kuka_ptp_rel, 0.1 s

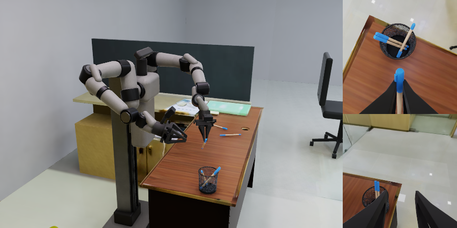R joints -108 101 -120 -100 85 -12 -22, 402 -437 299, 93 19 -32, 20 -98 0, 35. L joints -94 -10 -82 -67 97 46 -3, 454 -253 221, 17 -45 -88, -93 -37 1, 7. Torso joints 560. Base. Camera 741 -1628 857, -30 89 -34, 95 31 0

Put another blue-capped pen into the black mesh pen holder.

L: PTP_REL {A1 0.34, A2 -0.42, A3 1.85, A4 1.03, A5 -1.85, A6 -0.46, A7 -0.96}
L: GRIP(0.0)
